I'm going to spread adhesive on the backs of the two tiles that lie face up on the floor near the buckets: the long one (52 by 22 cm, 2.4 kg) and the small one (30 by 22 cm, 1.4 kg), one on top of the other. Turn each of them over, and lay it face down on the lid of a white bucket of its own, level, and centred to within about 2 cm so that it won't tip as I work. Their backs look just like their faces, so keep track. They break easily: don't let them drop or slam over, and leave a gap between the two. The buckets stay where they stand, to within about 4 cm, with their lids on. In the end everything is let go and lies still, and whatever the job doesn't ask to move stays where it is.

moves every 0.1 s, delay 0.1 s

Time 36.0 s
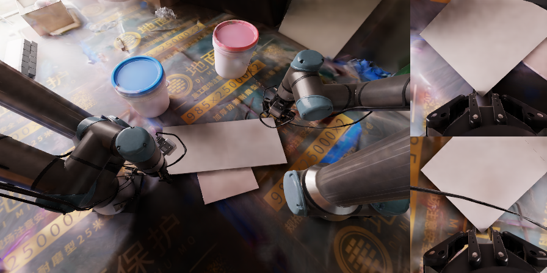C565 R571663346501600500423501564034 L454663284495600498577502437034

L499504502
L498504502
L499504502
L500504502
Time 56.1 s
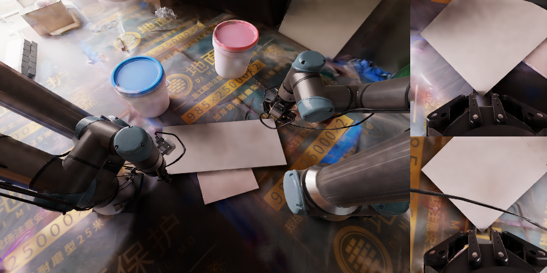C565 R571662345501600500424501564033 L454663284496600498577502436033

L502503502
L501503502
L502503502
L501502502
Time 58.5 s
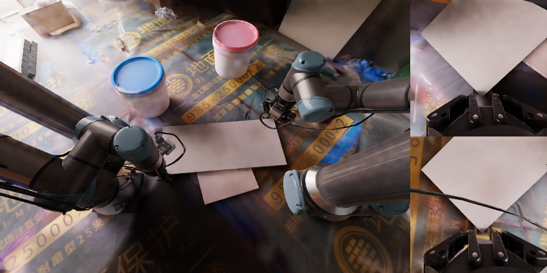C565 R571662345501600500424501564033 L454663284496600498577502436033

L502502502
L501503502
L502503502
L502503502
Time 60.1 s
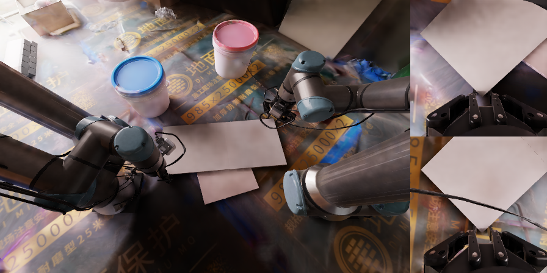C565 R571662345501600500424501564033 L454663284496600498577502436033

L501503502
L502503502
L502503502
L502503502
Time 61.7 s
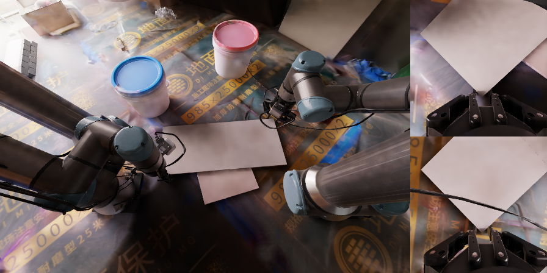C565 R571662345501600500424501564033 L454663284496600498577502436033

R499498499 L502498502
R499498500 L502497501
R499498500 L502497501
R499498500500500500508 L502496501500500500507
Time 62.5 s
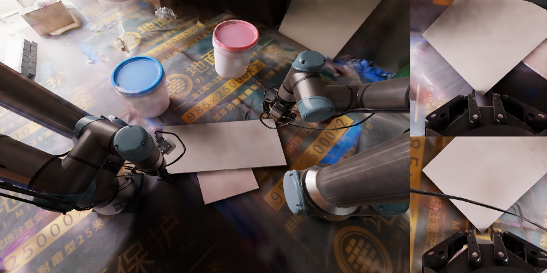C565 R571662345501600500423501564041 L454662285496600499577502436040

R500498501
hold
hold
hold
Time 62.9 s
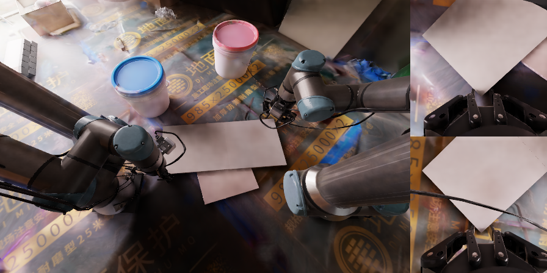C565 R571662345501600500424501564041 L454661285496600499577502436040

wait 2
R500501499 L501500501501501499500
R500501498500501501500
R499501497 L502500501
R498502497 L502500501
R498502496 L502500501
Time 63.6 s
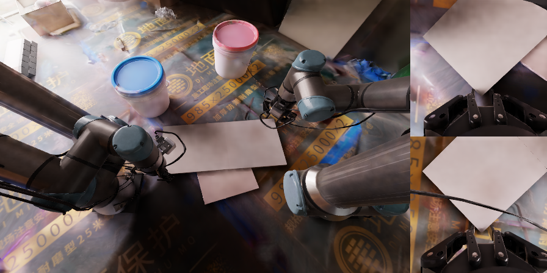C565 R571661345501600500424501565041 L454661285497600499576502435040

R498502497 L502499501
R498501497 L502499501
R498501497 L502499501
R498501497 L502499500
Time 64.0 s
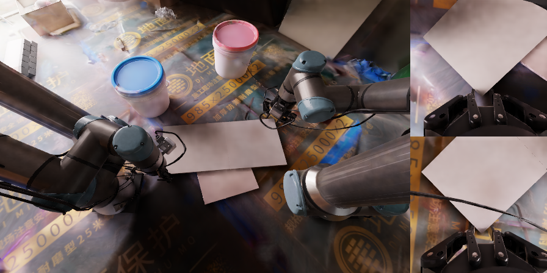C565 R571662344501600500424500565041 L455661285496600500576503435040

R498501498 L502499500
R498501498 L502499500
R498501498 L502499500
R498501498 L502499500
R498501498 L502499500
R498501498 L502499500
R498501498 L502499499
R498501498 L502499499
R498501498 L502499499
R498501498 L502499500
R498501498 L502499500
R498501497 L503499500
R497501497 L503498500
R497501497 L503498500
R497501497 L503498500
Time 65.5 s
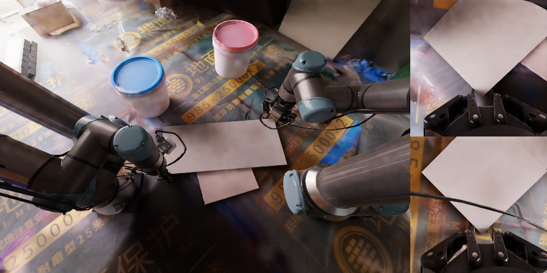C565 R571662344501600500424500565041 L455661285496600500576503435040

R497500497 L503497500
R497500497 L503497500
R497499497 L503496499
R497499497 L503496499
R497498498 L503495499
R498498498 L503495499
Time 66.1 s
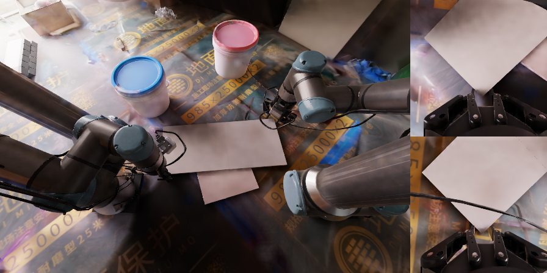C565 R571661344501600500424500565041 L454661285496600500576503435040

R498497498 L503494500
R498496499 L503494500
R498495499 L503493500
R497495499 L503493500
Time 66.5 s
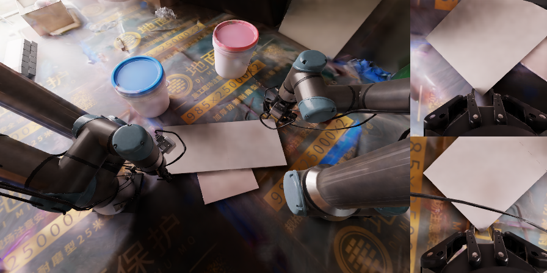C565 R571661344501600500424501565041 L454660285496600500576503435040

R498494500 L503492500
R498495500 L503494500
R498497500 L501496500
R498498500 L500498500
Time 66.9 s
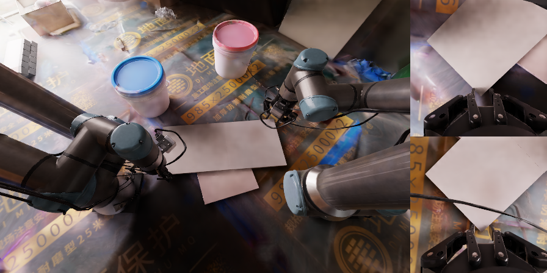C565 R571659344500600500424500565041 L455658285497600500576502435040

hold
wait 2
R502499501 L497500498500501500500
R504498502 L494501497
R504504502 L495507497
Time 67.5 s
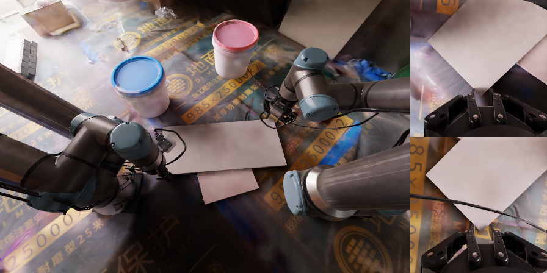C565 R570659344500600500424500565041 L455658285497600500576502435040

R504510502 L495513498
R502511500 L498514500
R500511498 L500512501
R500508498 L502508503
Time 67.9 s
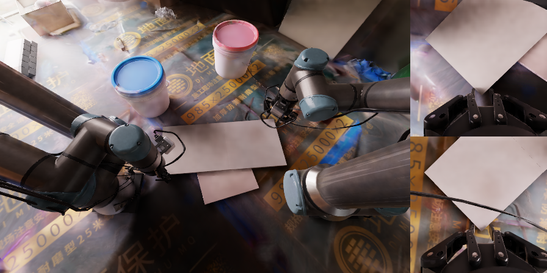C565 R571660344500600500424500565041 L454660285497600500576502435040

R502506500 L504505505
R505504503 L507503508
R508503507 L510502510501500499500
R512502510499501501500 L513501513
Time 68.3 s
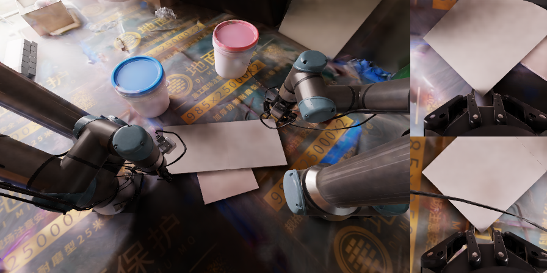C565 R571662344500600500424500565041 L455661286497600499576502435040

R514501513 L516500514502500497500
R514501514 L516499514502500497500
R514501513498500502500 L516500514502500497500
R513501512 L515500513502500497500
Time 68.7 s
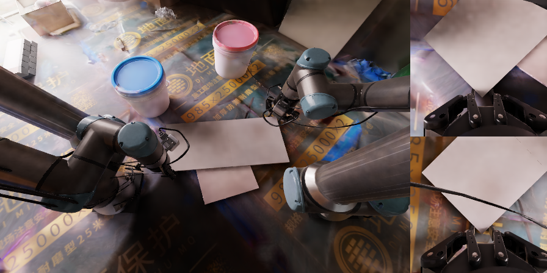C565 R575662348499600500425500566041 L458661289498600501576502435040

R512501511 L514500513502500497500
R511501510498500502500 L513500512502500497500
R510501510 L512499511502500497500
R509501509498500502500 L511499510502500497500
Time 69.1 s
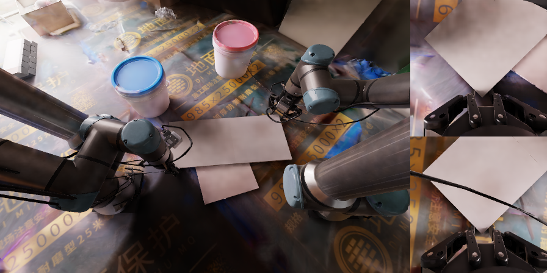C565 R577662350498600498424500565041 L461662291500600502576501435040

R508501508 L510499509502500497500
R507501507498500502500 L510500508502500498500
R507501506 L509500507
R506501505 L508500506502500498500
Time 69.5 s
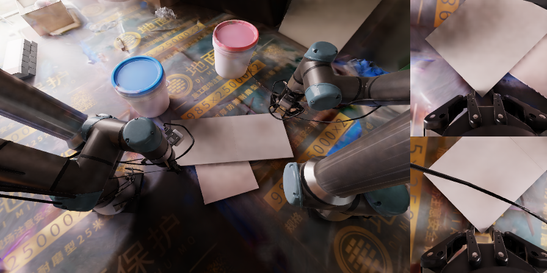C565 R579662352497600497424500565041 L463662293502600503576501435040

R506501505498500501500 L508499506
R505501504 L507499505
R504501504 L507499505501500498500
R504501503 L506499504
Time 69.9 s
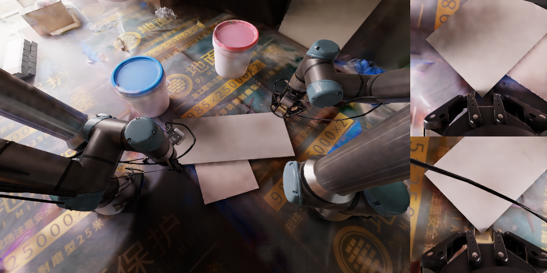C565 R581662353496600496424500565041 L465662295503600505576501435040

R503501503498500501500 L505499504
R503501502 L505499504501501498500
R503501502 L505499503
R503501502 L505500503
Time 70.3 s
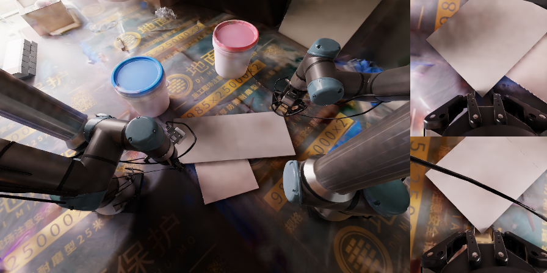C565 R582662354496600495424500565041 L465662296503600505576501435040

R503501502 L505500503502500498500
R503501502499500501500 L505500503
R503502502 L505500504
R502502501497500503500 L504501503503500497500
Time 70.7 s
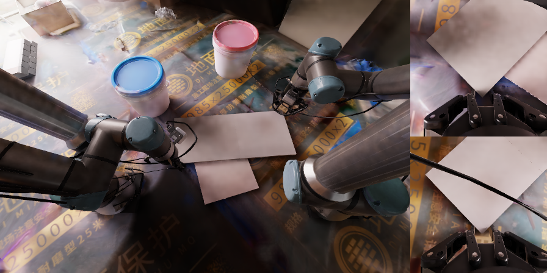C565 R583662355495600494424500565041 L466662296504600506575501434040

R501503500495500504500 L503501502505500496500
R499503499495500504500 L503501502504500496500
R498503498496500503500 L503500501503500497500
R498503497497500502500 L503499501502500498500
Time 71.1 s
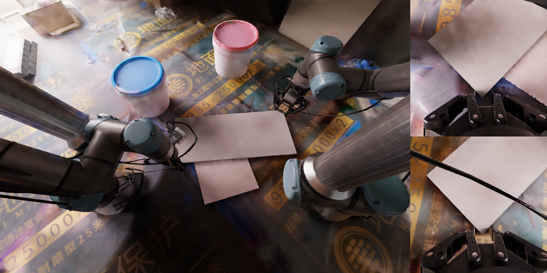C565 R583662355493599492424500565041 L467662297507599509575501434040

R498502497 L502499501
R498502497 L502499501
R498502497 L502499501
R498502497 L502499501
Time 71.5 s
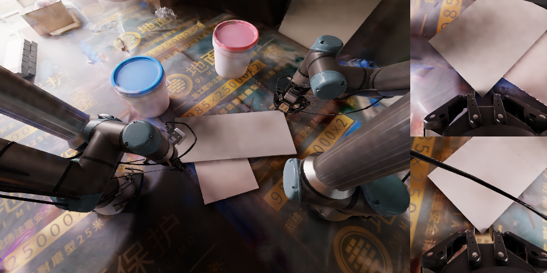C565 R583662355492599491424500565041 L467662297507599509575501434040

R498502498 L502499501
R498502498 L502499501
R498502498 L502499501
R498502498 L502499501
R498502498 L502499501
R498502497 L502499501
R498502497 L502499501
R498502497 L502499501
R498502498 L502499500
R497502497 L503499501
R497502497 L503499501
R497502496 L504499501
R496502496 L504498501
R496502496 L504498501
R496502496 L504497501
R496501496 L504497500501500498500
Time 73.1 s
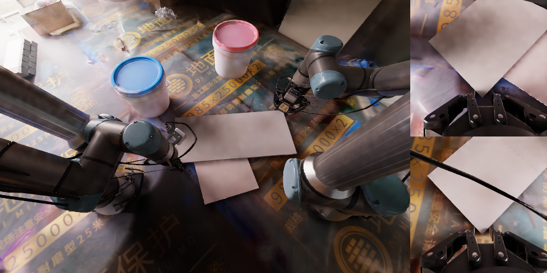C565 R583662355492599490424500566041 L467662297507599510575501434041

R496501496499500502500 L504496500
R497499496 L504495500502500497500
R497498496498500502500 L504494501502500497500
R497497496497500503500 L504494501502500497500
R497496497497500503500 L504493501503500497500
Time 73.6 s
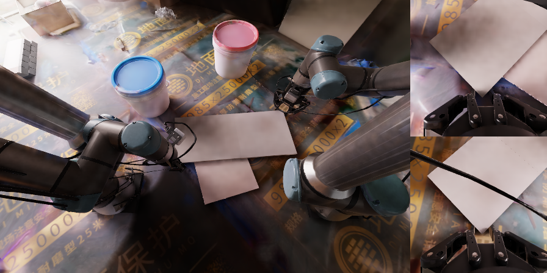C565 R583662355492599490425500566041 L467661297508599510575501434041

R496494497497500503500 L504492501503500497500
R496493498497500503500 L504491502503500497500
R496494498498500503500 L504492502502500497500
R496496498 L504494502
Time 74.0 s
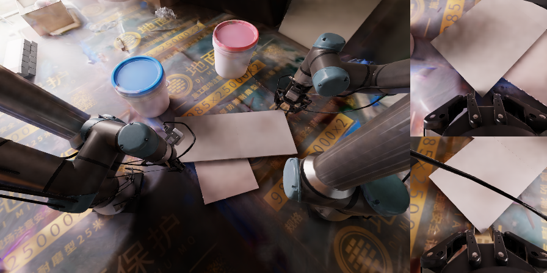C565 R583661355490599488425500566041 L467660297509599512576501434041

R496498498 L504495501
R497500497 L504496501
R497500497 L504497501
R497501497 L504497501
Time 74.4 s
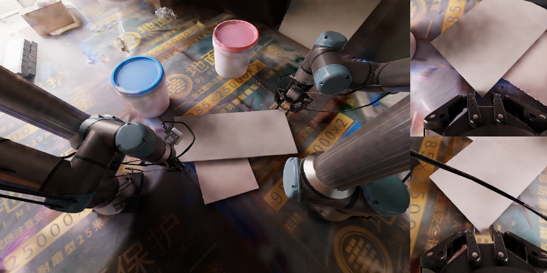C565 R583660355489599488425500566041 L467659297510599513576501434041

R497501497 L504497501
R497501497 L504497501
R497501497 L504498500
R497501497 L504498500
R497501497 L504498500
R497501497 L504498501
R497501497 L504498501
R497501497 L504498501
R497498497 L504495501
R497494497498500502500 L504491501502500498500
R498489498497500502500 L504486502503500497500
R499483499497500503500 L505480503503500496500
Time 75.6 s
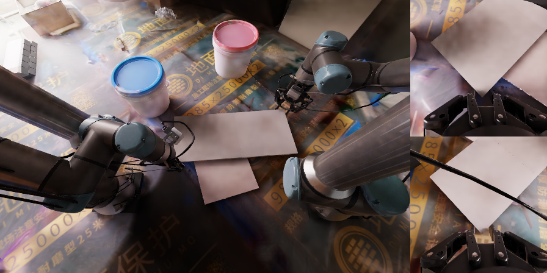C565 R583659355489599487425500566041 L467659297510599513576501434041

R499480500496501503500 L505477504504501496500
R500500500500500500500 L500500500500500500500
R500500500 L500500500500500500500
hold
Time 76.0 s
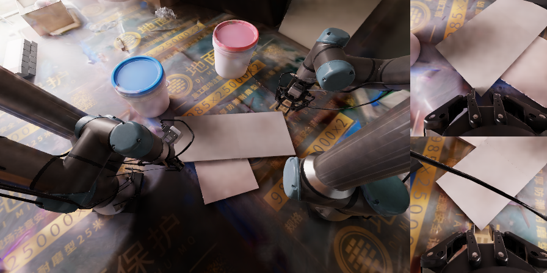C565 R583658355488598486425500566040 L467656297512598514576500434040

hold
hold
hold
hold
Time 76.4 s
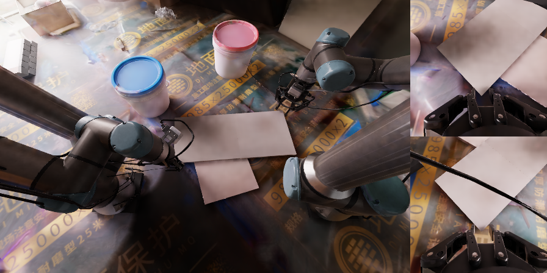C565 R583658355488598486425500566040 L467656297512598515576501435040

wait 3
R502501501502500499500 L497504497497500502500
R503502502504501497500 L495508495494501504500
R503508502505501496500 L495513495493501504500
R501514500505501496500 L496518497493501504500
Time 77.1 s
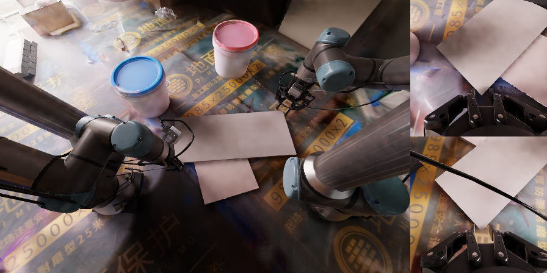C565 R583658355490599488425500566040 L466657297510599512575501434040

R500516500504500497500 L498518498495500503500
R498515497502500498500 L499515501497500503500
R497512496 L501511503
R496508496 L502507501
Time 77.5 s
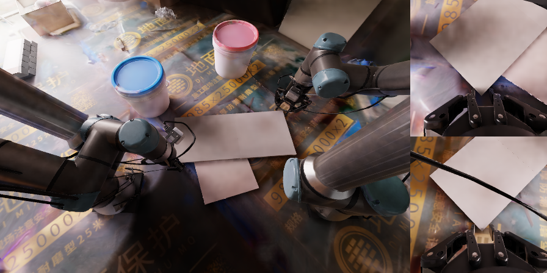C565 R583661355492599491425500566040 L466661296508599508575500434040

R496505497500499500500 L503504498499498501500
R494503500500497500500 L505502491499497500500
R493502503500495500500 L506500486499495500500
R493502503500495500500 L506500485500495500500
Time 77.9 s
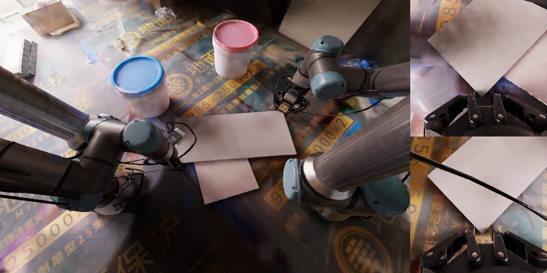C565 R583662355493599492424500565041 L467662296506599508576500435040

R491501504500494500500 L507500483500494500500
R490502504500493500500 L507500482500493500500
R489501504499493500500 L508499480500493499500
R488501505499492500500 L509499478500492499500
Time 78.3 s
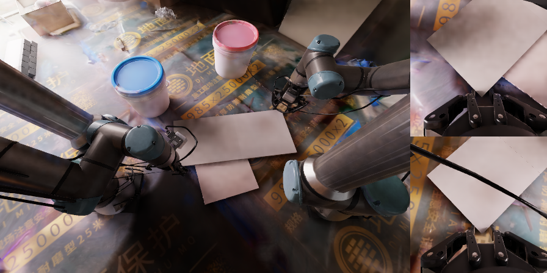C565 R581662357493599492421500562041 L468662292506600508579500439040

R488501505499492500500 L509499478500492499500
R488502505499492501500 L510499478500492500500
R487502505499492501500 L511500478500492500500
R487502504499492501500 L511500478500492500500
